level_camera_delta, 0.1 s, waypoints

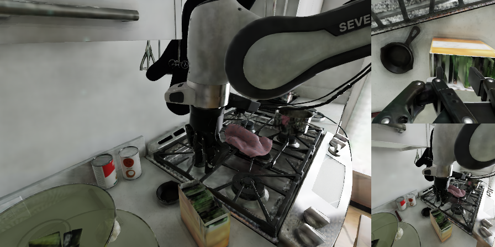R 41 294 371, -3 100 3, 54 4 -84, 39. Camera 503, -1 43 90, 100 1 0

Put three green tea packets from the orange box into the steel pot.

R488535493499501499499
